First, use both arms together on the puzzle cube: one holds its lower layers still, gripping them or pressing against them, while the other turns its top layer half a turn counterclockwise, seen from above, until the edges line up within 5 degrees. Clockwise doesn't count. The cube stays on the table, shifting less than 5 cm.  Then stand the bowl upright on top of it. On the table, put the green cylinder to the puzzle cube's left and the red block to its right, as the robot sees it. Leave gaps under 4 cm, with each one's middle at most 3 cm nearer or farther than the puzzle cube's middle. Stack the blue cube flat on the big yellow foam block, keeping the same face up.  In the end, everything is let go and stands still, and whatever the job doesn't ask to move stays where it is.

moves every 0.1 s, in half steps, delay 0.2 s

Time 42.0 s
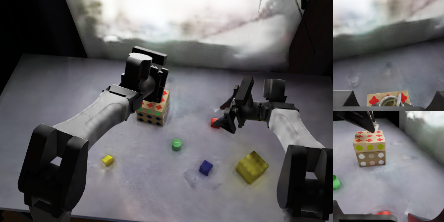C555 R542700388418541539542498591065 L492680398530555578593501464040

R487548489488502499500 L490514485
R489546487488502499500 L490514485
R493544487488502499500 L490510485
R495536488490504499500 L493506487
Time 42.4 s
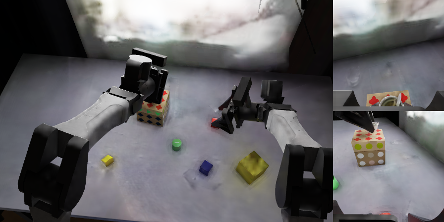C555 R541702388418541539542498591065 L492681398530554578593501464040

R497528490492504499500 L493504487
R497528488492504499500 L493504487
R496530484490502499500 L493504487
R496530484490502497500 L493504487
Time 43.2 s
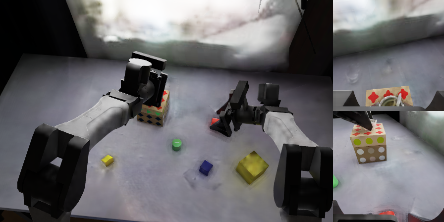C555 R540706387418543538543501590065 L491684397530555578593501464040

R502506498 L498490498
R502506498 L498492500
R500506498 L498492502
R502506498 L498496502
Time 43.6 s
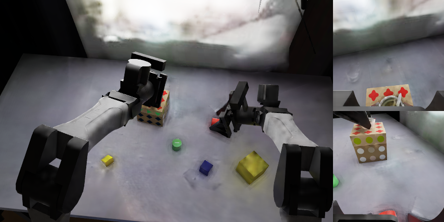C555 R540706387418543538543502590065 L491683396530555578593501464040

R502506498
R502506498
R500506498498500498493 L498498502498500500527
R500506498498500498493 L498496502498500500527
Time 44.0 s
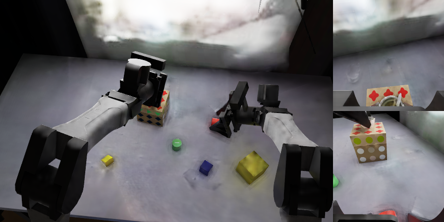C555 R540706387418543538543502590065 L491683396530555578593501464040

R500504496498500500487 L500494504500500500520
R500504496496500500487 L503488506
R497504494496500500487 L500460496508500497500
R497502494496500500487 L494432485512500497500
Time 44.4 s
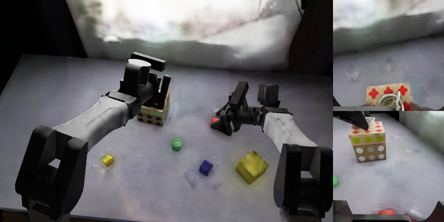C555 R541706387419543539543501590045 L491684395529556577593501464067

R498502496498500500487 L489414475513500495500
R498472502502500500487 L491442457508504497500
R499442508508500501493 L496486440500506500500
R500414516514500500487 L498526430490508505500
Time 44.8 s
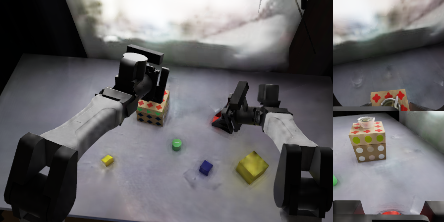C555 R541706387419544539543501590032 L490670394531548582593501464066

R500412516514500500493 L504540447490508505500
R476420517510500501493 L520540442492512505500
R451428515506500501493 L528544427492516505500
R441430514504500502490 L530542426492516505500
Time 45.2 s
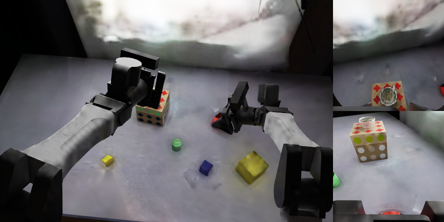C555 R541706386419545538544504590031 L489668386532548581593501463066

R422432520506498501490 L535544430494516503500
R413434529510498501490 L535546432496516502500
R414434537514500502490 L534554426494516505500
R416442541516502502490 L538562422492518505496
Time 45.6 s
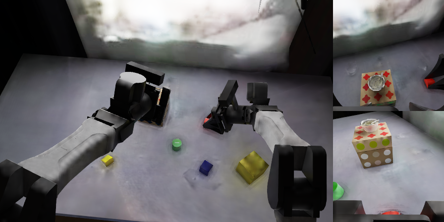C555 R531705385419547535543508590031 L493672376536549579591501458066

R424450544514504502490 L536566424492518505500
R444456542512506503490 L531562432492514505500
R458472539512506503490 L526564439491512507500
R468480536510504503490 L522564445491510507500
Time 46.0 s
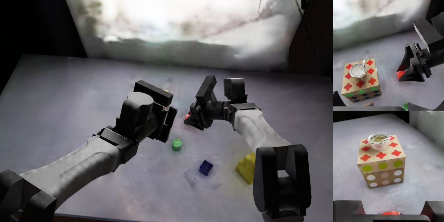C555 R516703387419547535542506590031 L499678365543550575587501450060

R475482533510504503490 L517560452492510505500
R481476532512502503490 L510552463492506505500
R487472532514502502490 L505550469494506505500
R487476530515500504490 L505548475494504505500
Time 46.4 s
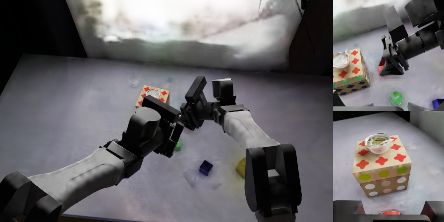C555 R510706388420548536544507589031 L502684358546552571584501445061

R489480527513500505490 L503554475492504505500
R490484523510498503490 L504554477492504505500
R490486521510498503490 L500554480493504507500
R488490519510498503490 L500560480491504507500
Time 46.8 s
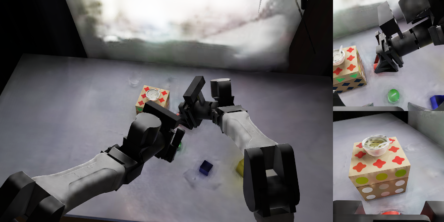C555 R509706389420547537545506589031 L503686357548551571583501444061

R486496520510498503490 L500564480489504507500
R486502518508498501490 L500568480489504509500
R487504513506498501490 L498570480489504509500
R487504513506498501490 L498564480489504509500
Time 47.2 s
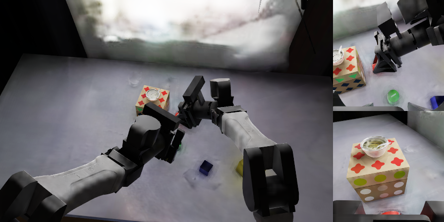C555 R509706390420546538545505589031 L504687357548550572583501444061

R487504513506498501490 L498558480489504509500
R489504513506498501490 L500554480489504507500
R489504511506498501490 L500552480489504507500
R489504511506498501490 L498552480489504509500
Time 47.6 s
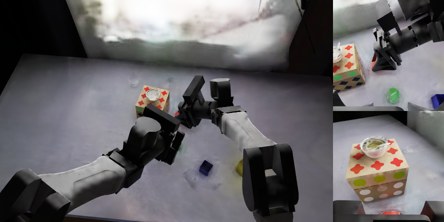C555 R509706391420546539545504589031 L504689357548550572583501444061

R491504507 L498544482491502507500
R491502507 L499526490494502505500
R491504507 L500510496
R491504507
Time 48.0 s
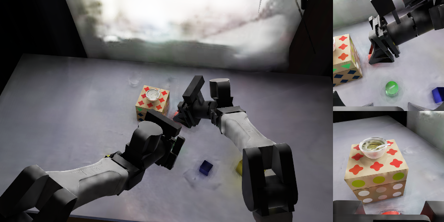C555 R508706391420545539545503589031 L503695354547555569582501443061

R491504507
R491502507
R491502507504498500528
R492502503502498500528
R494500503502498500521
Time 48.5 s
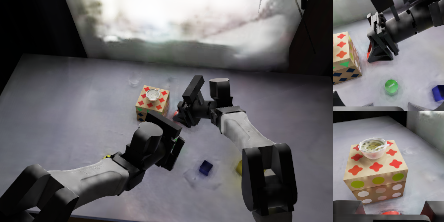C555 R508706392419544539545503589035 L503695354547555569582501443061

hold
R516472500506500499500
R526444499510500499500
R536418496514500500500
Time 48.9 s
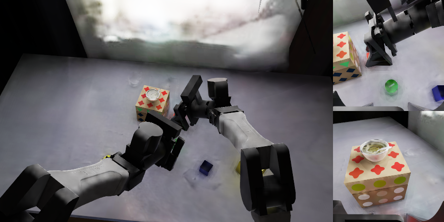C555 R507706392419544539544503590059 L503695354547555569582501443061

R548398481514502499500
R557378468516504496500
R561366471517506494500
R567364467519508492500
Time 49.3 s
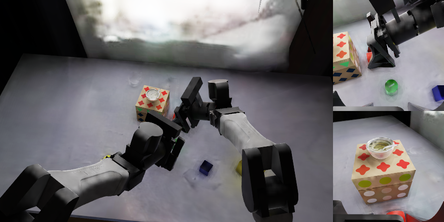C555 R508706388419546537543503590059 L503695354547555569582501443061

R566372455517510490500
R563388449513508489500
R560404441511508487500
R560412437511510487500
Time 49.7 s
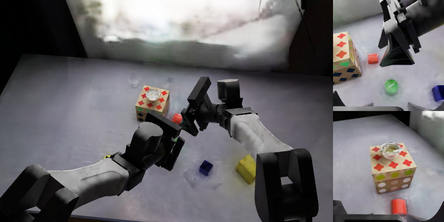C555 R513697382422549539546501589059 L503695354547555569582501443061

R559418435509510487500
R559416435509510487500
R559416433511510487500
R558420437511510489500
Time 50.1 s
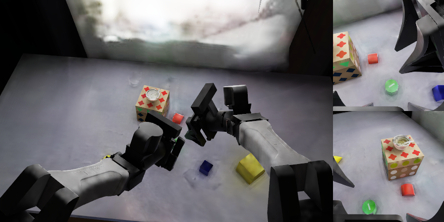C555 R519693369428558539549502587059 L503695354547555569582501443061

R557424435511510487500
R557432430509510487500
R553438436509510487500
R553448434505510487500
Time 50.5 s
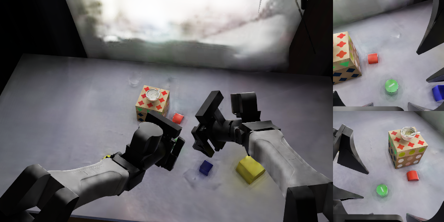C555 R525689357435564540552501585059 L503695354547555569582501443061

R553460430503510488500
R546466443503508490500
R541488451499508490500 L511510513
R536502458497506492500 L521520524
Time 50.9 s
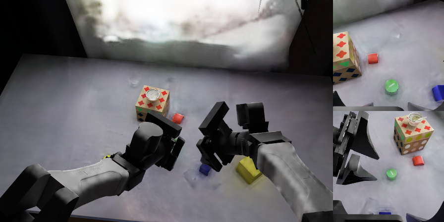C555 R530688345441571538555501583059 L503695354547555569582501443061

R534510456493506493500 L527520531
R527504471 L534504539506500495500
R521496488506502499500 L537492542509500493500
R518492496510502501500 L532488537509500493500
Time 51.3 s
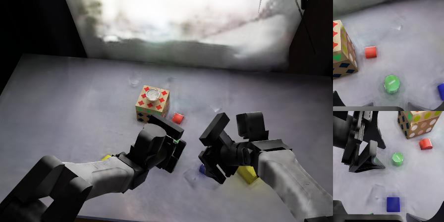C555 R533694339446577533557505582059 L504703355546559567582501443061

R516484500510502503500 L527492531508500495500
R516478498508502503500 L525492527506500495500
R514476499508502503500 L525490527508500495500
R514476499508502503500 L523486526508500495500
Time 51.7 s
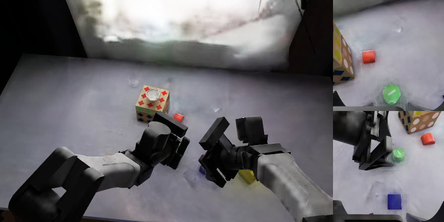C555 R534696338447578533558504582059 L507705359546558567582501443061

R514476499508502503500 L521488524508500495500
R514476499508502503500 L521488524508500495500
R512472501508500503500 L521492524506498495500
R504470504510498503500 L516494520
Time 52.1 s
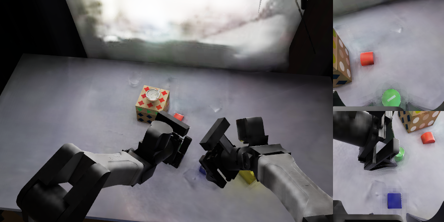C555 R534697337447578533558505581059 L509707361546557567582501443061

R498476502508498503500 L514494517
R496488498 L511492513
L511492511
R500504498 L511492511
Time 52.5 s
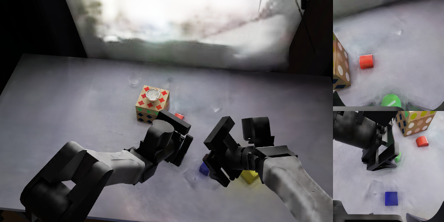C555 R536693338447576537558501581059 L510707362547557568582501443061

L509494509
L509494509
L507494505
L502494504
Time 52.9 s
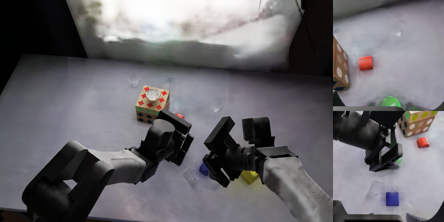C555 R535693338446576537558502582059 L510707363547556568582501442061

L500494504
L500494504
L500494502
L500494502
L500496502
L500496502
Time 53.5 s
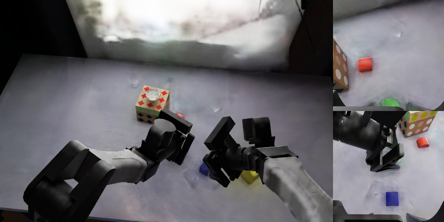C555 R536693338446576537558502581059 L511706363547556568582501443061

L500496502
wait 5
L500496500500500500493
L500496500500502500493
L500496500500500500487
L500498500500500500487
L500496498500500500487
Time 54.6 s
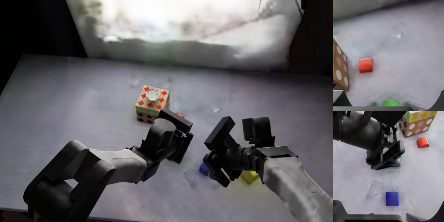C555 R536693338446576537558502581059 L511706364547555569582501443049

L500496498500502500487
L502450502508502495493
L507404505515502490487
L490394485517508490493
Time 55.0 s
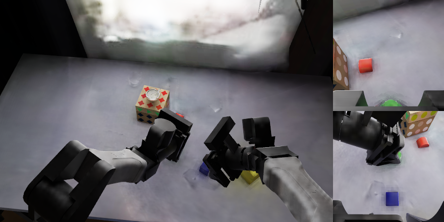C555 R536693338446576537558502581059 L511706363547555569582501443028

L474404465513514493487
L441462458502520502487
L419522458493526509493
L419548473491524513493
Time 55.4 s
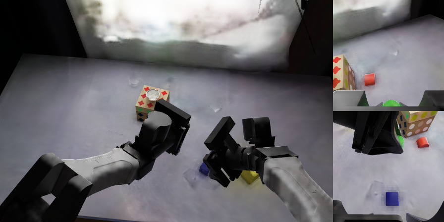C555 R536693338446576537558502581059 L511689362553546571580501440026

L422542488493528511493
L432520503499532506490
L433510513502532504490
L434506525506532503490
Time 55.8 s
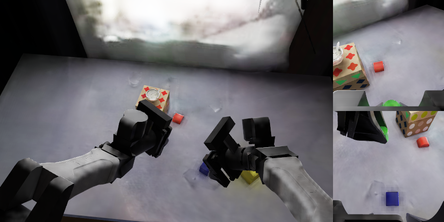C555 R536693338446576537558502581059 L498693361556551565575501434026

L444498536508534503490
L449496548510536503490
L449500554512536503490
L450504556512536503490
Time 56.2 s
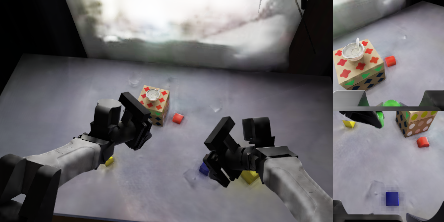C555 R536693338446576537558502581059 L486692367562552559568502427025

L450506556512534503490
L468506538510526501490
L470506541512526501490
L467510550510528503490
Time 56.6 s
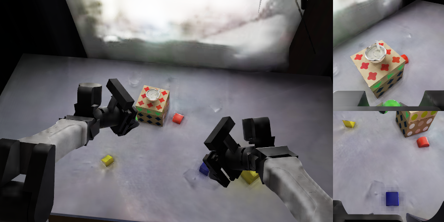C555 R536693338446576537558502581059 L476692377568551552558505419025

L460514561510528503490
L453518571510528503490
L462520575508530503490
L476518559510526501490
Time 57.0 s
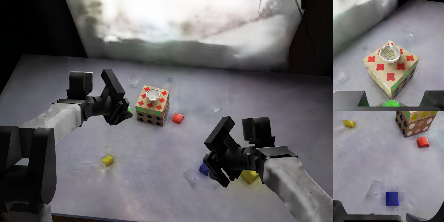C555 R536693338446576537558502581059 L471692386573551545549506413025

L493524547508524501490
L504532536500522500490
L512540533496520498490
L515544525494518499490
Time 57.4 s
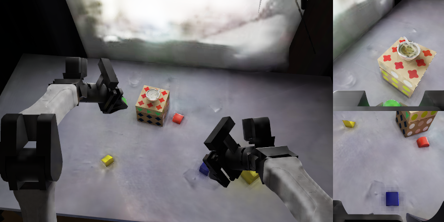C555 R536693338446576537558502581059 L468694395577552536539506408025

L509536513496514498490
L510534503498510498490
L512532495498508498490
L513534491494506497490
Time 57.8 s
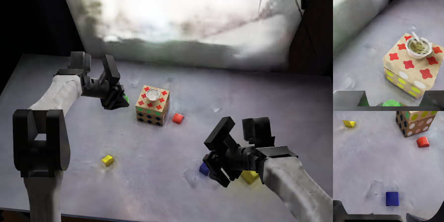C555 R536693338446576537558502581059 L468698399579554529533502406025

L515538488492506497490
L515540490492506499490
L515540492494504499490
L513538495
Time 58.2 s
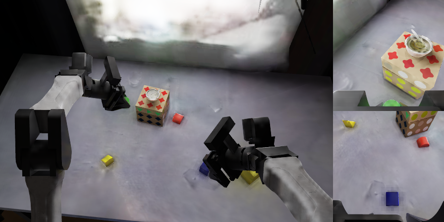C555 R536693338446576537558502581059 L469700399579554527532501405025

L512536495
L507536489494504499490
L505538487494502499490
L505538487494502499490
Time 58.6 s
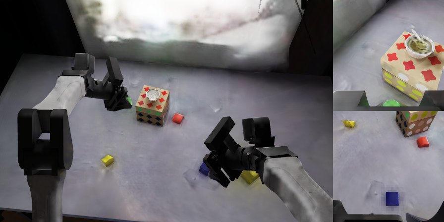C555 R536693338446576537558502581059 L471701399580554527531502405025

L504536485492502499490
L504538483490502499490
L504536483492502499490
L504528485492502499490
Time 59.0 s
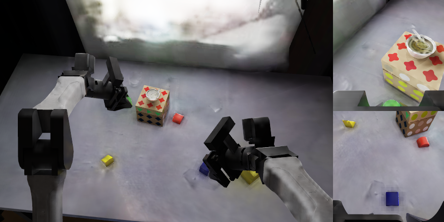C555 R536693338446576537558502581059 L471701400580554528531503405025

L505514491
L502502498
L502496500
L500496500
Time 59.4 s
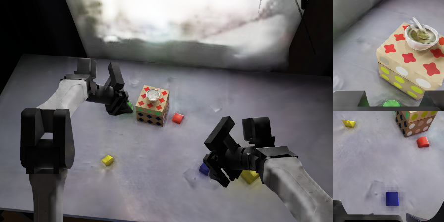C555 R536693338446576537558502581059 L471706398580555525531498405025

L500496500
L498496500
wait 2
L498496502
L498496502
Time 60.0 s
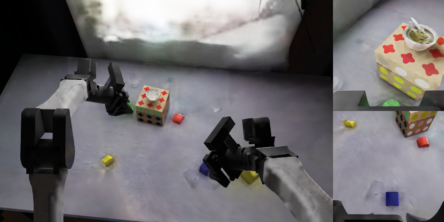C555 R536693338446576537558502581059 L471706397580554524530498405025

L498496502
L498496502
L498496502
L500496502
L500496502
L500496502
hold
L500496502
R491518511 L500496502502500500530
R484538522 L498496502502500500530
R478550520 L500494502502500500521
R475550513494500499500 L500494502
R473536507 L495464509508500499500
